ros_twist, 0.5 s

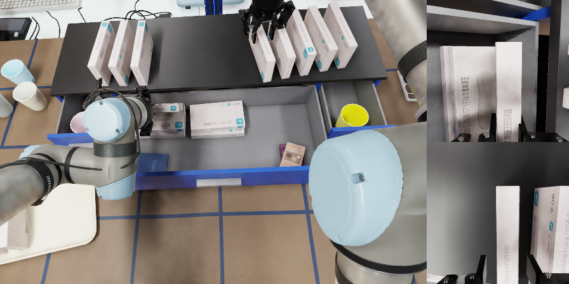R 742 -138 240, -1 1 -100, 18 -98 -1, 45. L 596 185 134, 57 0 -82, 82 -1 57, 21. Camera 177 -20 808, 41 4 -91, -2 -100 -5

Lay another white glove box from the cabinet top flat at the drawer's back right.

right_twist: {linear: {x: 0.000, y: 0.000, z: -0.006}, angular: {x: 0.00, y: -0.01, z: 0.00}}
right_gripper: {position: 0.010}
left_twist: {linear: {x: -0.001, y: 0.000, z: -0.002}, angular: {x: 0.00, y: 0.00, z: 0.02}}
left_gripper: {position: 0.055}
